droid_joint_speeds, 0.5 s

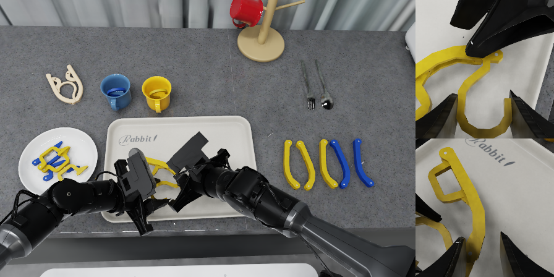R joints 52 81 -56 -5 28 8, 262 -12 83, 45 48 -76, 73 -69 -1, 28. L joints -32 75 -42 -61 33 80, 225 46 67, 28 -65 -71, -92 -39 -1, 46. Camera 12 -16 745, 45 -7 -89, -5 -100 6

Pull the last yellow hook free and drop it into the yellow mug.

[0.00, 0.03, -0.02, 0.01, 0.01, -0.01, 0.72, 0.00, 0.00, 0.00, 0.00, 0.00, 0.00, 0.98]
